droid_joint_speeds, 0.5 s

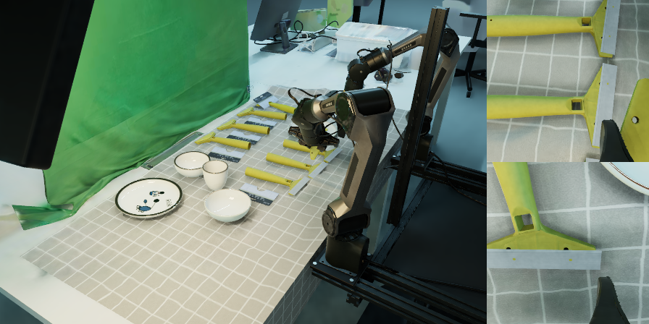R joints 24 80 -42 -6 47 28, 209 -205 69, 6 1 -100, -3 -100 -1, 38. L joints -36 80 -44 -48 36 84, 203 28 120, 12 -64 -76, -99 -11 -6, 28. Camera -250 1087 746, 48 -71 -52, -83 -56 0

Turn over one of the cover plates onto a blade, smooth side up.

[0.00, 0.00, 0.00, 0.00, 0.00, 0.00, 0.62, -0.01, 0.05, -0.01, 0.06, -0.01, 0.21, 0.79]
